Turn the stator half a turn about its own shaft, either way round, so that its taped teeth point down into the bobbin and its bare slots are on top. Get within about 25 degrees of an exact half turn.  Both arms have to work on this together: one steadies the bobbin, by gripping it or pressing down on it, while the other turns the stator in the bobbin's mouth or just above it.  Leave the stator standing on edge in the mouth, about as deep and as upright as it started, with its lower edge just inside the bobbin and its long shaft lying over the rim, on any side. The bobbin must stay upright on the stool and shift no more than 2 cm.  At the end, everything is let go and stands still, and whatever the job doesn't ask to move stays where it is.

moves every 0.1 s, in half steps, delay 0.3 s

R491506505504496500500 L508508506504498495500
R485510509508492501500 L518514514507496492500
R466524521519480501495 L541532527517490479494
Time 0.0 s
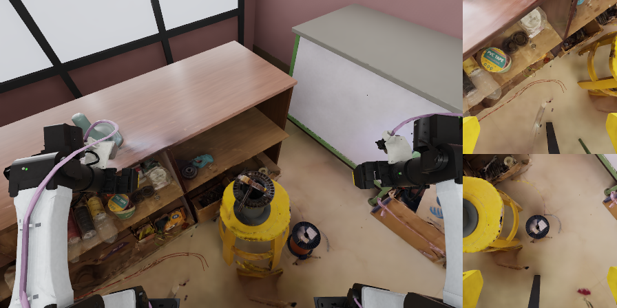C551 R592633336499589546600499503095 L415635337501588548600499500094

R447526530530470501495 L562540543526486468494
R421534541544456503493 L594550556537484452490
R407534553554448505495 L612552570544480440493
R390536559565440505492 L632558574546480424489
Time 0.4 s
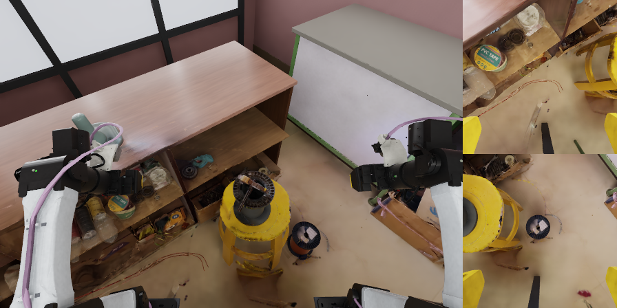C551 R590638337498588547600499507091 L417641338503588548600494503091

R379532563573434506494 L644556576545480412492
R371528557581430507491 L656550568540484402488
R367520551587428510494 L665540561537490394492
R365510540589428510491 L663528545529498391489
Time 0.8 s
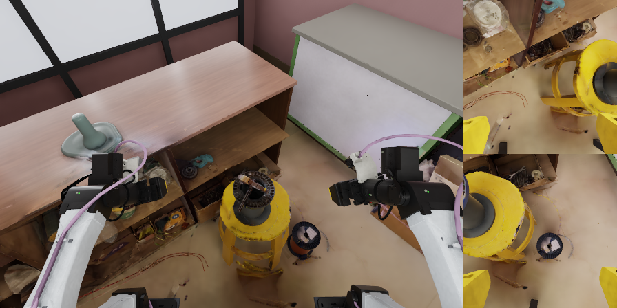C551 R576651339482579559595498531082 L434658342521579557594468509078

R365498529590428513494 L659514533523504391492
R374486518590432513492 L648502519514510398490
R382480508589436515495 L640492507508516402494
R399474500581444514494 L622476498508520412493
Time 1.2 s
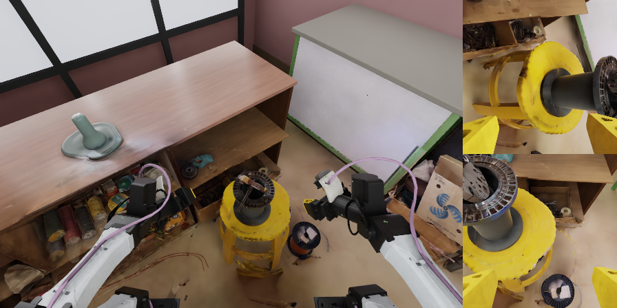C551 R557666342457560568579489560070 L458678345549561562570430513064

R410466493574450515500 L603464492508522421495
R431452493566460514500 L577448492512518438495
R448448494555468514500 L558442491514516450500
R467448495541480510500 L535442495516512466500
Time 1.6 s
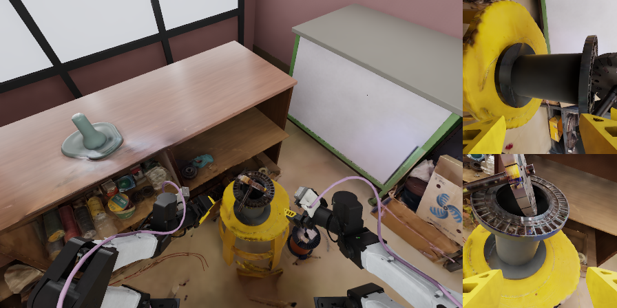C551 R541675341435538566560473575062 L477690344572541556538409518054

R478454495529486508500 L521452496514508477500
R483466493521490506500 L514466493510506487500
R488478493514492503500 L510478491507506492500
R490486492509494504500 L508484490507506494500
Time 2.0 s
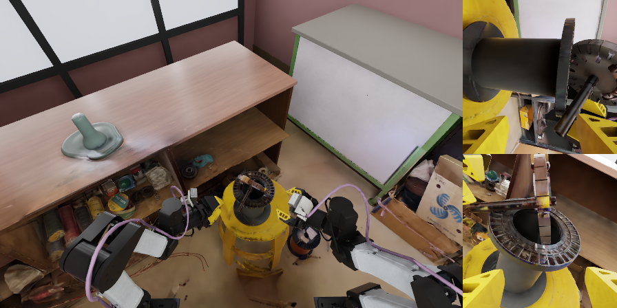C551 R535672341426523563552460576061 L484687344581524553519403515050

R491492490506494502500 L508486490506506496500
R492496493504494502500 L506490492504504495500
R495496496 L505494493
hold
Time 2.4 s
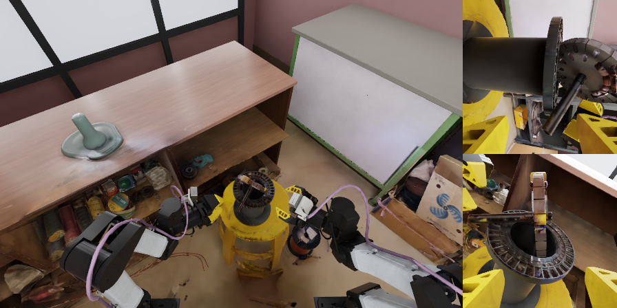C551 R534669341424518563551456574061 L485685344583520553516402513050

hold
hold
L499506502
L499506502
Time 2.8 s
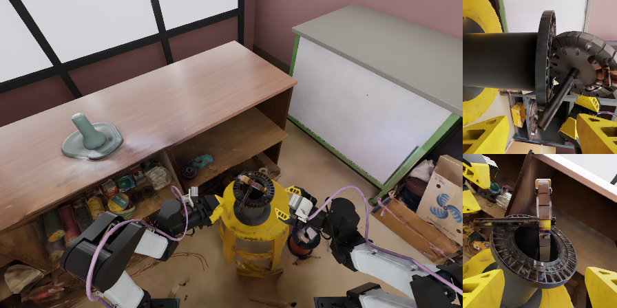C551 R533669340422516561549455575061 L486683343584518552514402510050

L499504502
hold
hold
hold
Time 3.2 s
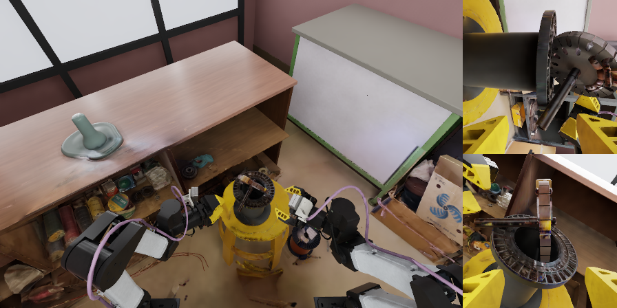C551 R533669340422516561549455575061 L486684343584518552514402511050

R476498516498502499490 L519504512499500502495
R450496533498502499490 L538508522499500502495
R450490538500504500495 L539508527
R456480549505508504490 L533506531
R467478549507510505490 L523502529502494501500
R463482548504510506494 L523500529503494499500
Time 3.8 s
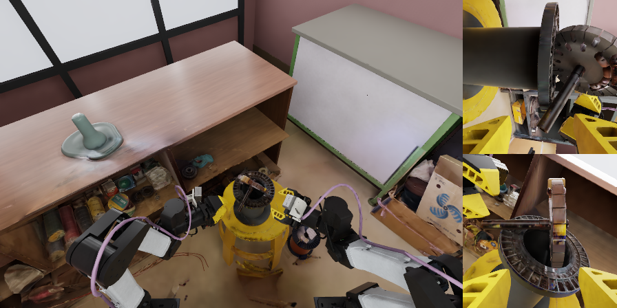C551 R528671341420519557545457578052 L490685343585518549515402511046

R467480543504510506500 L520500525503494499500
R475478535504508506500 L516498524503494499500
R485484533504508506500 L514494523504494500488
R492490529504508506500 L514490523504494500488
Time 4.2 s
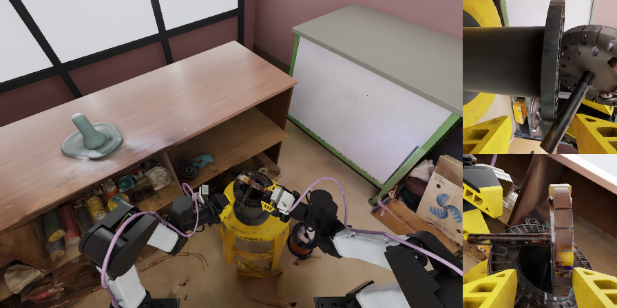C551 R521671346421520558546456578042 L494687346585519549516402512046

R493496527502506505500 L515492521504496500493
R492494525502506505500 L513496521
R491490527504506506500 L513500521
R492490525504506506500 L514502519
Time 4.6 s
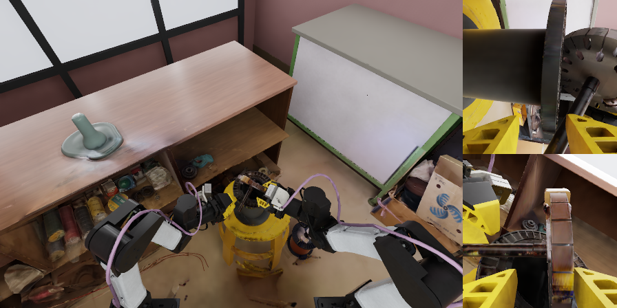C551 R518672349421520559547456577041 L497687347585519549516402511035

R494488521504506506500 L510500517
R496486516505504504500 L505498513
R497482514505504504500 L501498513
R497482514505504504500 L501498513
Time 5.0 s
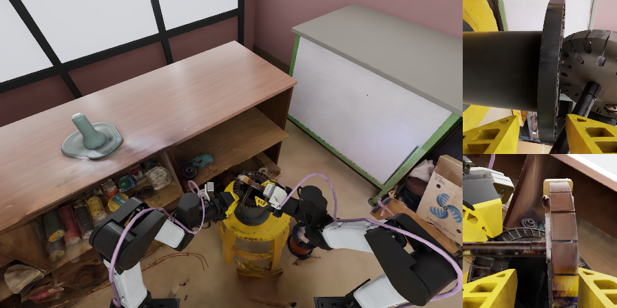C551 R517674351422520559547456577041 L499687349585519549516402511034

R499484513505504504500 L502496512
R499484513503504503500 L502498512
R498488510 L501498509
R500492506 L500502506
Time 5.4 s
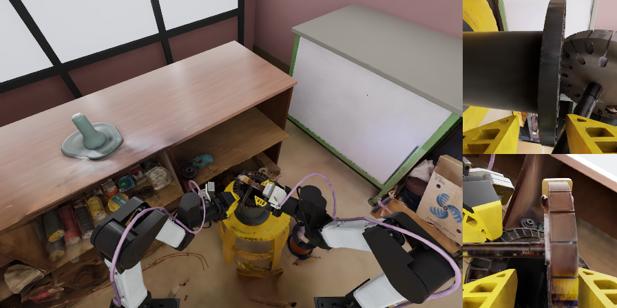C551 R517674352422519559547456576041 L499687349585519549516402511034

L499504502
hold
hold
hold
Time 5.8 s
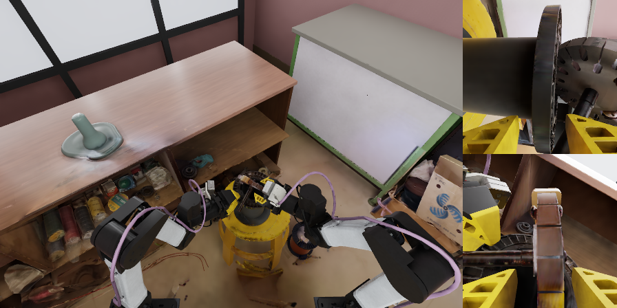C551 R516672353422517561549455575041 L499686351584518551515402510034

hold
R500500500500500500460 L501500498500500500466
R500502500500500500460 L501500498500500500466
R500502500500500500482 L500500500500500500486
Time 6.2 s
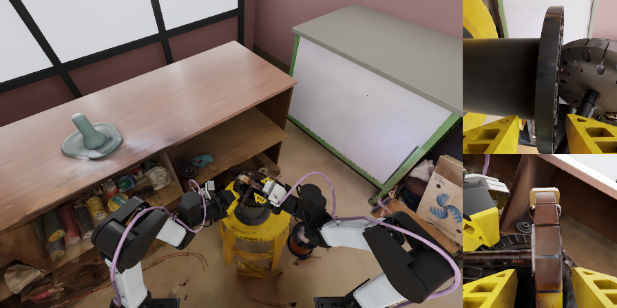C551 R517672353423517561549456575041 L499687351584519551516402510034

R501502498500500500489 L500502500498500499486
R499502497501498498489 L501502498498500499486
R499502497501498498489
R497472503509498504490
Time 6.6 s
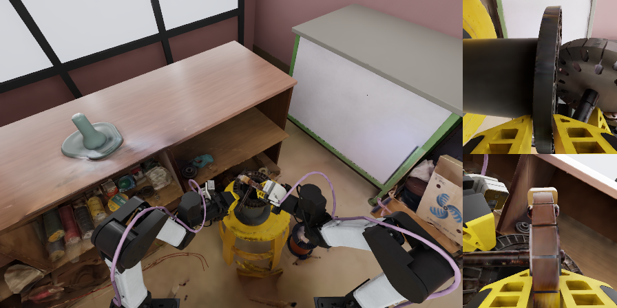C551 R517672354423517561550457575012 L499686351584518551515402510015

R493442508518498509490
R493414508524498510490
R490384509528498511490
R490384509528498511490
R490376509524500505490
R488366508522502500490
R485366509516504492490
R485364511514506486490
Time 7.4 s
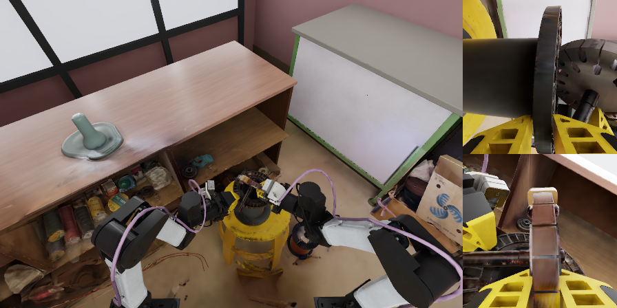C551 R517672354424521561549457576012 L499686351584518551515402510015

R486366514515508485490
R486368518516508483490
R485370520516510481490
R485372520516510481490
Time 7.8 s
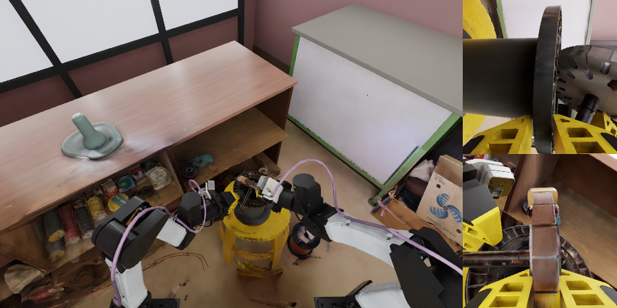C551 R516670353429540559543459580012 L499686351584518551515402510015

R485376522516510481490
R485380526516512481490
R486386535516514481490
R485392537517516479490
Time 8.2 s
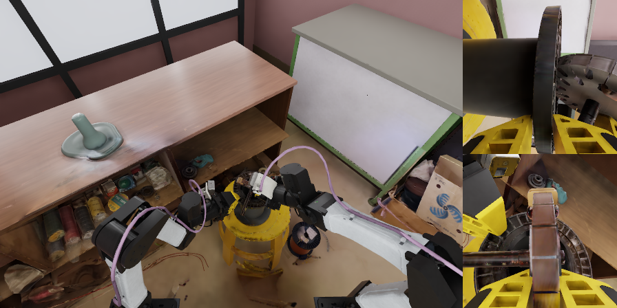C551 R515669351442560556536458583012 L499686351584518551515402510015

R487396538517516479490
R487398536518516477490
R489402537518518477490
R492404536519518475490
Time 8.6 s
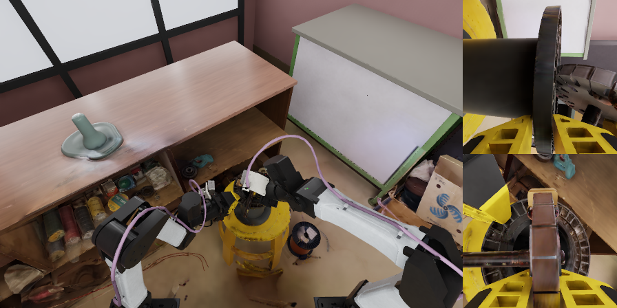C551 R514667351460576551529458586012 L499686351584518551515402510015

R495408534520520473490
R497412533518522471490
R502418531519522469490
R510424528519522465490
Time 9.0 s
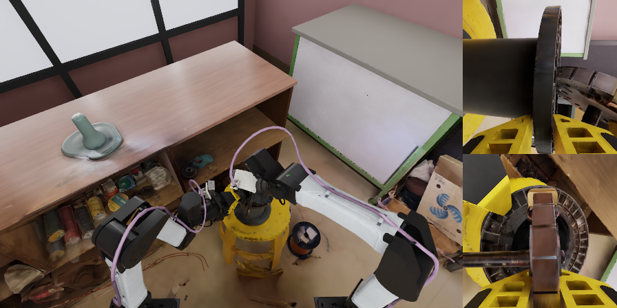C551 R512667351480586548522457587012 L499686351584518551515402510015

R519428523520522463490
R525430519519522460490
R530430517521520465490
R535432514522518468490
